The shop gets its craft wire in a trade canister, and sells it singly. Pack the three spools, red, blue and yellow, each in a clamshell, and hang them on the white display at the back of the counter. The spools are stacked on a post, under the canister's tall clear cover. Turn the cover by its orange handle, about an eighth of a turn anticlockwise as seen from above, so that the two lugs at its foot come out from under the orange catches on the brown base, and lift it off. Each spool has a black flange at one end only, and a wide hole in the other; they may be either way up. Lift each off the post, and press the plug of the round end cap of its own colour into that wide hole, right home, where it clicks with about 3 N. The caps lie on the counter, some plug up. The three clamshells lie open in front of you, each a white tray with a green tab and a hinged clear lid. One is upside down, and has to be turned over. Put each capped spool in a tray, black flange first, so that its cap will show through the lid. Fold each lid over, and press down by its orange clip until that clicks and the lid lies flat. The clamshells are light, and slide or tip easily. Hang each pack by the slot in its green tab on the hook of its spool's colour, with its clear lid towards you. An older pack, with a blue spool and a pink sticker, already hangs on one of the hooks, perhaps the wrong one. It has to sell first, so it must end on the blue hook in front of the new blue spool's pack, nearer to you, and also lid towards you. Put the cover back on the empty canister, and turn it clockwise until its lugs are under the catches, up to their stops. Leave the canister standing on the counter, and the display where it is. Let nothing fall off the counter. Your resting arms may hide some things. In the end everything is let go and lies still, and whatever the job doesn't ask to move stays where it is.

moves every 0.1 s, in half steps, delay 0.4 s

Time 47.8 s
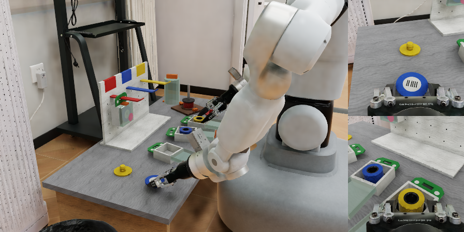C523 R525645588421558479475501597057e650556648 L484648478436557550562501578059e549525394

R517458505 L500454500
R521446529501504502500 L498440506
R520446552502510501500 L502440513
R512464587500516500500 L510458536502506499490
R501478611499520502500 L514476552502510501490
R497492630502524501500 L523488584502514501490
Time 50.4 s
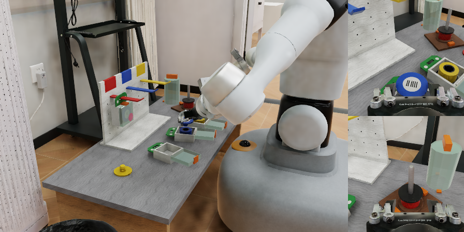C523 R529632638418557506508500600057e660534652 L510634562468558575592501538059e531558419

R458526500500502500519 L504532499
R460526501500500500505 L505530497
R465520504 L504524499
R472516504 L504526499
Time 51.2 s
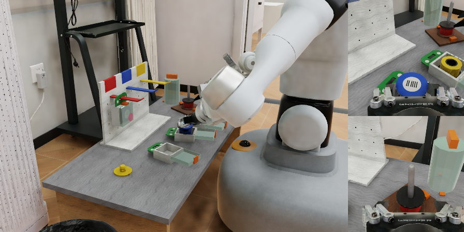C523 R520638639418557507508500600083e654543652 L510640562468557575592501538059e532561421

R487508500 L505508497
R486508498 L505508497
R486508498 L505508497
R488506499 L503508497
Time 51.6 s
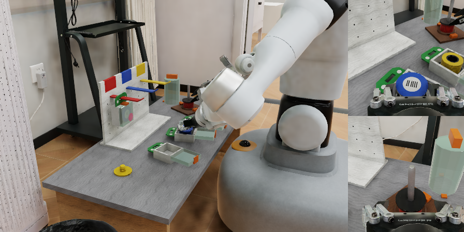C523 R517640639418557507509500600083e652547651 L510643563468557576592501538059e532562422

R494504498 L503506497
L503506497
L503506497
L503506497
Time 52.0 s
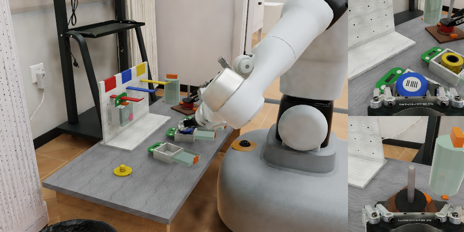C523 R515642639418557507509500600083e651549651 L510643563468557576592501538059e532562422

L503506497
L503506497
L503506497
L503506497
L503506497
L503506497
L503506497
L503506497
L503506497
R500500500500500500462 L503506497498502499514
R500500500500500500462 L503506497498502499512
R500500500500500500472 L501502498498500499509
R500500500500500500486 L499492504
R500500500500500500486 L501494504
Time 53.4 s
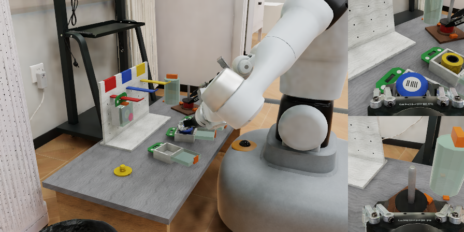C523 R515642639418557507508500600078e650550651 L510643563468557576592501538060e532562422

R500500500500500500486 L499494504
L499494504
R500486500 L501476496
R500472500 L504460487
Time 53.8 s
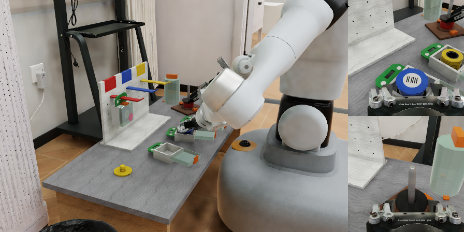C523 R515642639418557507508500600060e650549651 L510644562469558575592501538070e532562422

R498444501 L522442469507500504500
R496424501 L543432459511502505500
R496410501 L582464449517504505500
R496408501 L603492449523504507500
R496408501 L608546444518504503500
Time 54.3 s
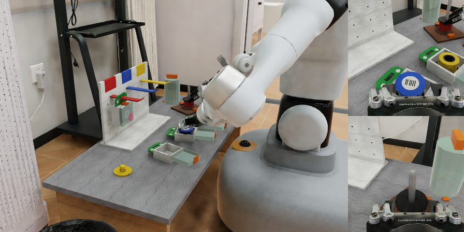C523 R515639639419558507508500600060e651547651 L512639560469557576593501538070e533559419

R496408501 L594568450516504503500e547528483
R498420499 L564568460510502501500e538532492
R501434498 L544556469506500500500
R515460490 L519526487
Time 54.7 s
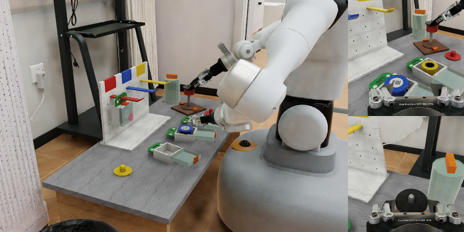C523 R515624639419558507509500600060e655539653 L526631552467543584593502535070e539554409

R525478485499498502490 L509516492
R555500468500496500490
R579516457500494500490
R592550448499492498490
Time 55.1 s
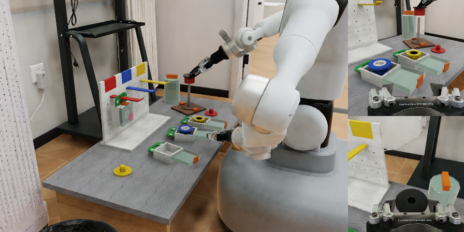C523 R516611639419558507508500600060e658531653 L538641546468536588594500534070e545558408

R594576449499492496490
R573602457499492496490
R553616468497492497490
R532598482
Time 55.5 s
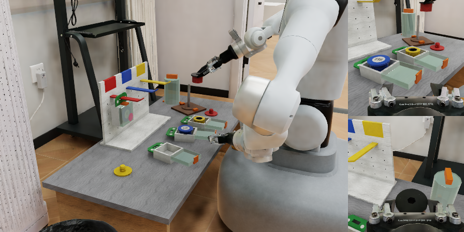C523 R526611633417556505505500600060e663524652 L539642545468536588594500534070e546559408

R524574490
R510534495
R505514497
hold
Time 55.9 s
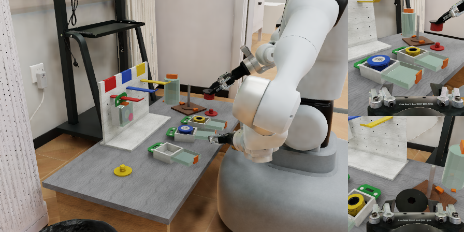C523 R538629625418557499499500600060e663525652 L539642545468536588594500534070e546559408

hold
hold
hold
R499504502502498501490 L499512504500500500460
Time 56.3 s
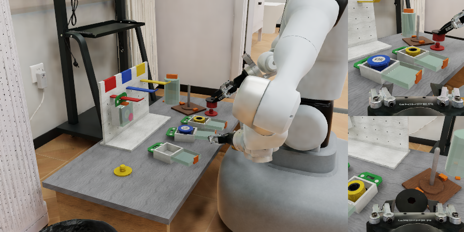C523 R541636624418558499499501600060e662530652 L539642545468536588594500534070e546559408

R499510502 L498526508500500500460
R500514500 L498536508498500499460
R502514499 L496538507498500499460
R502514499 L495532511500500500472
R501514498 L494526515500502500487
R501514498 L492514521
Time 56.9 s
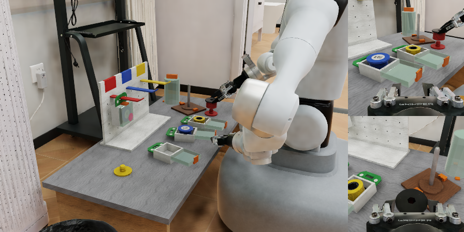C523 R540637624418557499499499600060e662531652 L538645546468536588594500534035e546561409

R501514498 L486504525
R502516499 L491496518
R502516499 L496492507
R502516499 L493470502
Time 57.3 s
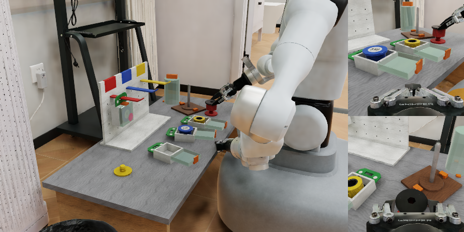C523 R540640624418557499499500600060e661533652 L538651549469536588594500533000e546565412

R501514498 L491450502
R502514499 L479432508
R503516497 L469426512e498470479
R505514497 L469436512e501476484
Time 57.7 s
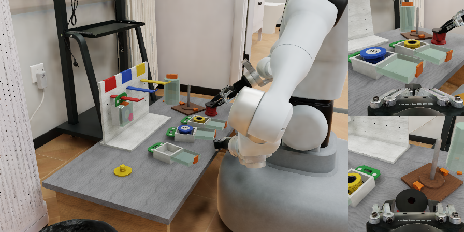C523 R540642624418557499499500600060e661535652 L537650552469536588594500533000e545566414

R502506499 L462444516
R504506499 L456450521
R504506499 L452452521
R504506499 L446468522
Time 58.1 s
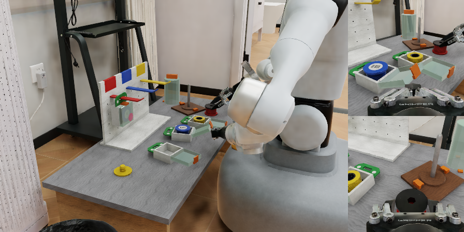C523 R540644624418557499499500600060e660537652 L533639553469536588594500533000e544561410

R504506499 L437480523
R504506499 L437484523
R504506499 L437492523
R504506499 L434502524
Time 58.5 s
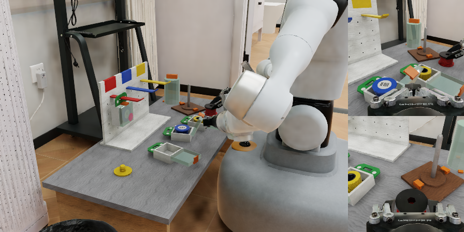C523 R540644624418557499499500600060e660537651 L526631557469536588594500533000e542559410

R504506499 L436504521e492518519
R504506499 L442512514e497520516
R504506499 L451520511
R504506499 L463518504
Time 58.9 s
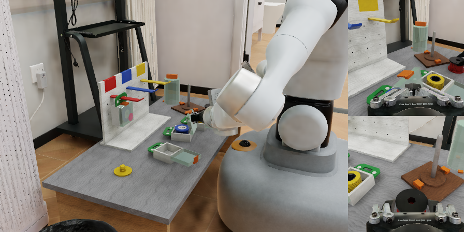C523 R540644624418557499499500600060e660537651 L515629561470536588594499533000e539559413

R504506499 L480518503
R504506499 L491524502
R504506499 L496528501
R504506499 L501522498
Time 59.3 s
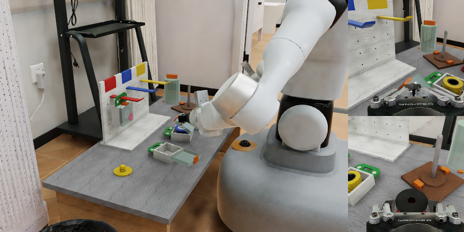C523 R540644624418557499499500600060e660537651 L504631564469536588594500533000e538562416

R504506499 L502518499
R504506499 L502516501
R504506499 L502518499
R504506499 L502518499
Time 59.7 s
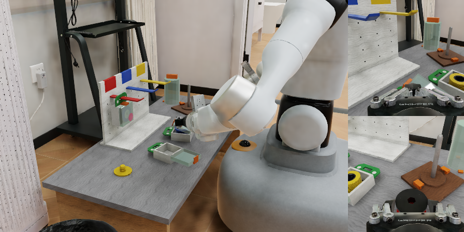C523 R540644624418557499499500600060e660537651 L502635565469536588594500533000e538564418

R504506499 L504520499
R504506499 L504518499
R504506499 L504512499
R504506499 L505508497
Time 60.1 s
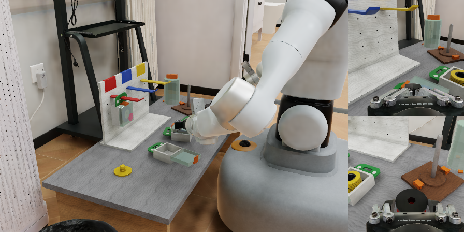C523 R540644624418557499499500600060e660537651 L502638565469535588594500534000e538566419

R504506499 L504502499
R504506499 L504502499
R504506499 L504502499
R504506499 L504502499
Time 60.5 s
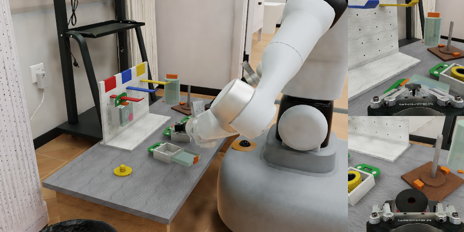C523 R540644624418557499499500600060e660537651 L502640565468535588594500534000e538566420

R504506499 L502502499
R504506499
R504506499
R504506499
R504506499
R504506499
R504506499
R504484499 L504480499500498500540
R504462499 L509460498500498500540
R497434495496502501490 L517440499509492484540
R488418490491504502490 L518432497517486472540
R481432473478508504490 L518446495521484464540
R473452459465512504490 L518464495523482463531
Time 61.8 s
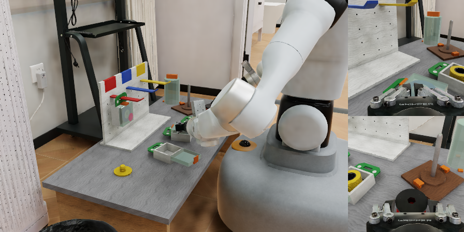C523 R541643624418558499499500600060e661535652 L503639564469537588594500534018e538565419

R472468448459514505490 L516474494521482463516
R466470444457516506490 L518476495520482460505
R469472443455516503490 L514472494521482463500e527508485
R468472445455516503490 L514472494521480463500e530508484
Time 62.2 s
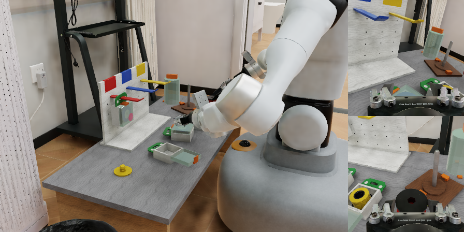C523 R540632621419558496504512599060e662528652 L507629563467534588588476542073e540562414

R468472447455516505490 L513476491522480461500
R468474445455516505490 L514472494521482463500
R471476443455516503490 L513476491521480463500
R471474443455516503490 L514474494521480463500
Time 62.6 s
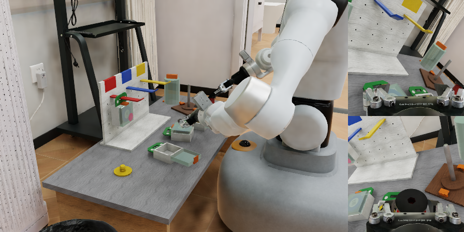C523 R535629611417555489516543589060e661532652 L511625561465531588570446547083e545563411

R471474443455516505490 L517476492520482460500
R471474443455516505490 L515474492522482461500
R473478444453518503490 L513474491521480463500
R472476446453518503490 L515478492520480462500
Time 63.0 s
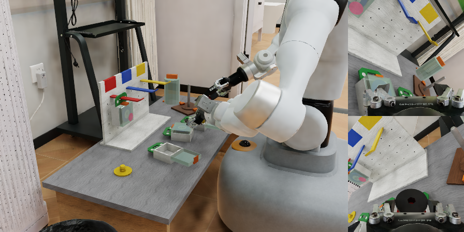C523 R530625600415549482526569567060e659538651 L514621559462529588545422545083e549563409

R473474444455516503490 L516474494520482462500
R472474446455516503490e502564471 L514474494521482463500e536510490
R472476446455518503490e504568466 L513476491521480463500e539510488
R474476446455518503490 L515478492520480462500
